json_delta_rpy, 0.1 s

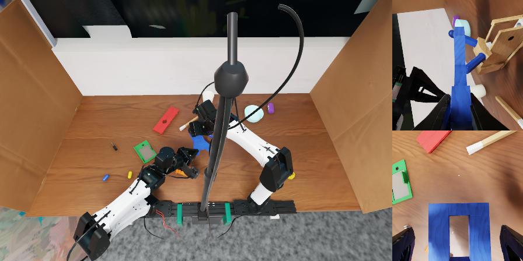R 321 25 227, 38 43 -82, 34 -89 -30, 68. L 207 30 215, 57 -76 -32, -13 30 -95, 12. Camera -184 42 995, 55 -2 -84, -2 -100 1

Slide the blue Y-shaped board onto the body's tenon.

{"right": {"position": {"x": -5.2, "y": -3.5, "z": 9.3}, "rotation": {"roll": 0.7, "pitch": 0.7, "yaw": -0.4}}, "left": {"grip": 0.00}}
